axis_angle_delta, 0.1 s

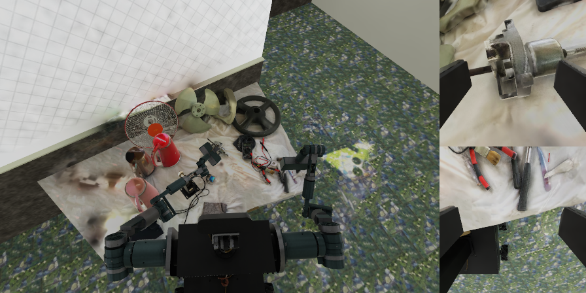R 435 -415 244, 3 1 -100, -2 -100 -1, 80. L 699 13 75, 67 -36 -65, -71 -58 -41, 70. Camera -84 17 1506, 49 -2 -87, -5 -100 -1

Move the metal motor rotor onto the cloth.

right position: 0.0 0.0 0.0; rotation: 0.21 -0.31 0.93 0.1
left position: 0.2 0.0 -0.2; rotation: -0.70 0.62 0.36 0.3
